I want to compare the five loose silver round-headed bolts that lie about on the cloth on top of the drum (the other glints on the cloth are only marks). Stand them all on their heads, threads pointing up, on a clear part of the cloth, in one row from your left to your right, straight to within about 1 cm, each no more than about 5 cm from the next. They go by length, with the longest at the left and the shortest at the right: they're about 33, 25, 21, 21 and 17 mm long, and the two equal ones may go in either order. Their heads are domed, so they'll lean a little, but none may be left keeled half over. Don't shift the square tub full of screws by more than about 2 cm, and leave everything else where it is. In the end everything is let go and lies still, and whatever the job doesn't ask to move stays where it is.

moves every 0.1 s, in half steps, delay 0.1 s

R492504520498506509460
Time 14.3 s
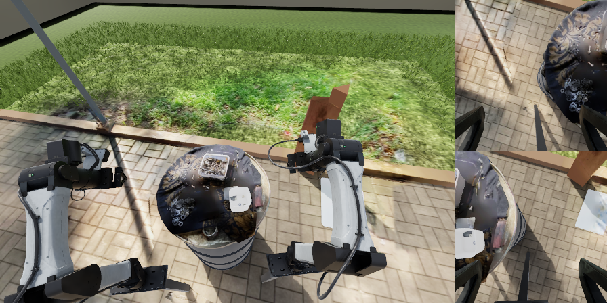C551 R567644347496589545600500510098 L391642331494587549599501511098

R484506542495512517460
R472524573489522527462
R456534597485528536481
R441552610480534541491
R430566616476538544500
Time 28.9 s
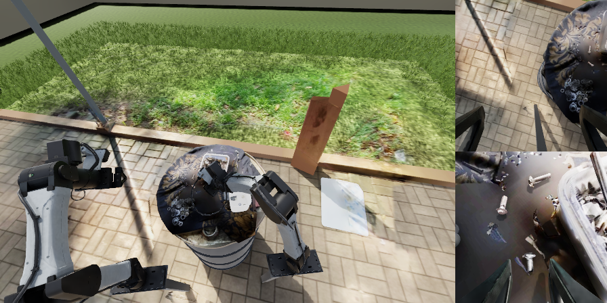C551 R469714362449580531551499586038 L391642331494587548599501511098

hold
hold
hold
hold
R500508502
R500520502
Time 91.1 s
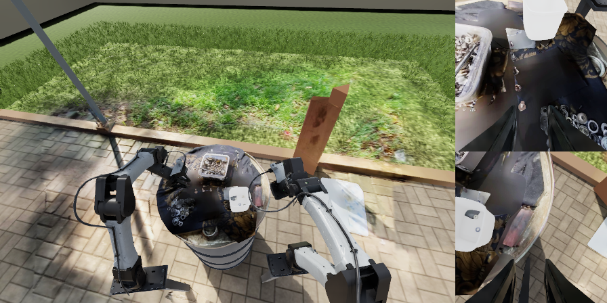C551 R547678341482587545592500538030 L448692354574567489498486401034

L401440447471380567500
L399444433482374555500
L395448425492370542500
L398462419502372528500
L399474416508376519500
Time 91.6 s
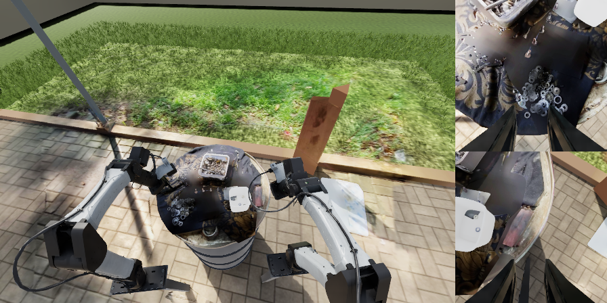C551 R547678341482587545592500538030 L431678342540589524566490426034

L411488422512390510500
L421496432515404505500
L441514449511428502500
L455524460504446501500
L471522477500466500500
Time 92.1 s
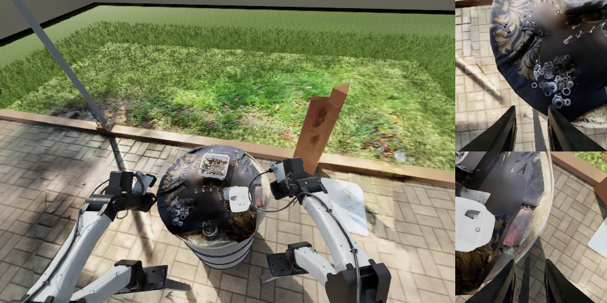C551 R547678341482587545592500538030 L417676328514587548596499473034

L479514488500480502500
L487504495502488502500
L491502496502492502500
L493500495502494502500
L493500495502494502500
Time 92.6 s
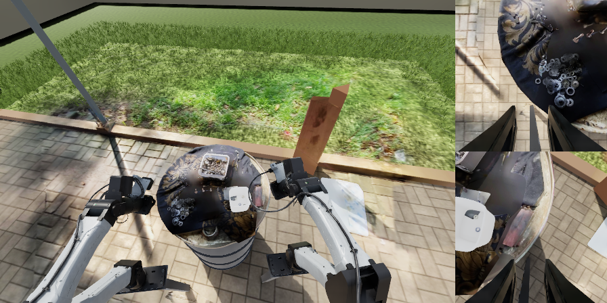C551 R547678341482587545592500538030 L415678326510587548598499482034

L493500497
L496502499
hold
hold
hold
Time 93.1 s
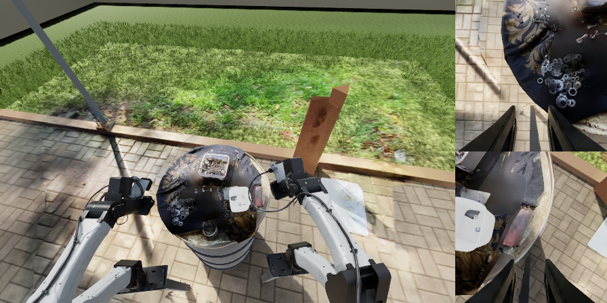C551 R547678341482587545592500538030 L414678325508587549599499485034

hold
hold
hold
hold
hold
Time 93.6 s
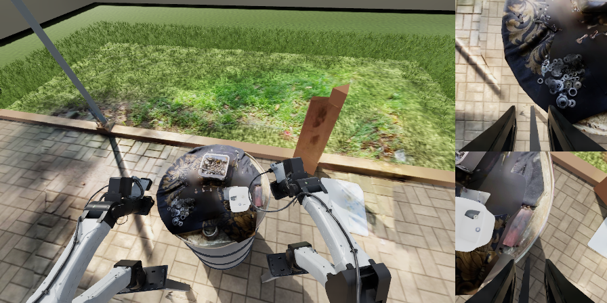C551 R547678341482587545592500538030 L414678326508587549599500485034

hold
hold
hold
hold
hold
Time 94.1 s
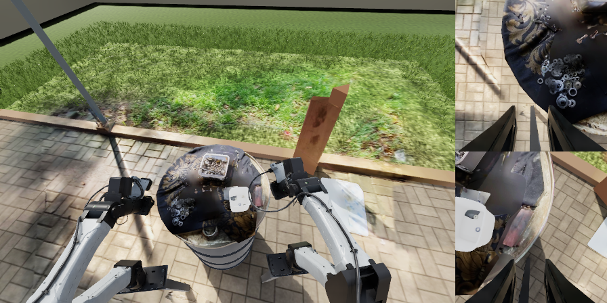C551 R547678341482587545592500538030 L414678326508587549599500485034

hold
hold
hold
hold
hold
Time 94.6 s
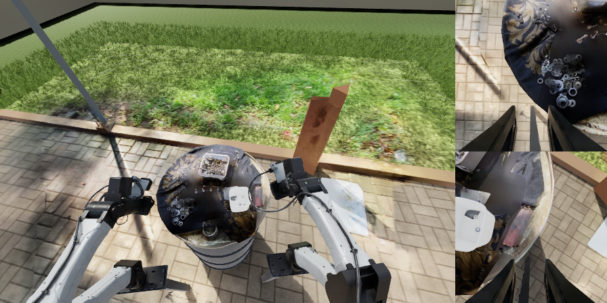C551 R547678341482587545592500538030 L414678326508587549599500485034

done
